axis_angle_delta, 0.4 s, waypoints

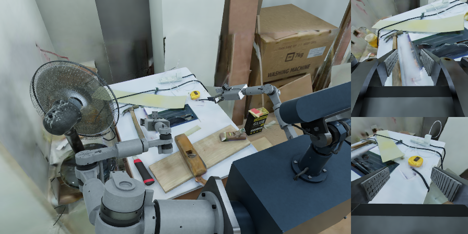R 688 -235 98, 74 42 -52, 50 -87 0, 79. L 632 150 95, 80 -6 -59, -20 -96 -18, 48. Camera -197 368 939, 66 -28 -69, -39 -92 0

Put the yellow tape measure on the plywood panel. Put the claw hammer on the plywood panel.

right position: 7.1 1.9 -1.9; rotation: 0.16 -0.30 -0.94 4.9; gripper: 8.0
left position: 2.6 6.4 -2.3; rotation: -0.65 0.30 0.70 14.8; gripper: 4.8
